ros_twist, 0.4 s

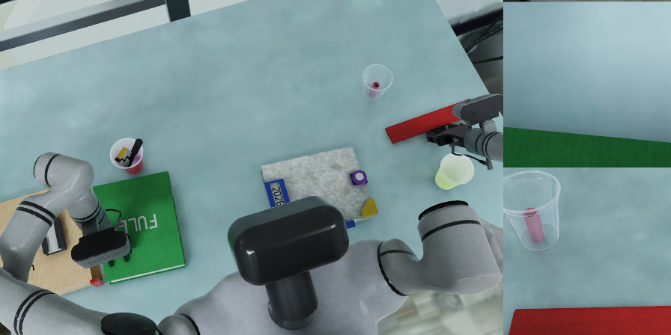R 298 -523 18, 57 1 -82, 3 -100 0, 54. L 243 278 56, -26 0 -97, 0 100 0, 28. Camera -68 83 1194, 34 -12 -93, -32 -95 0

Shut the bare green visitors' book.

right_twist: {linear: {x: 0.000, y: 0.000, z: -0.001}, angular: {x: 0.02, y: 0.00, z: 0.01}}
right_gripper: {position: 0.012}
left_twist: {linear: {x: -0.001, y: 0.000, z: 0.050}, angular: {x: 0.00, y: 0.00, z: 0.00}}
left_gripper: {position: 0.028}
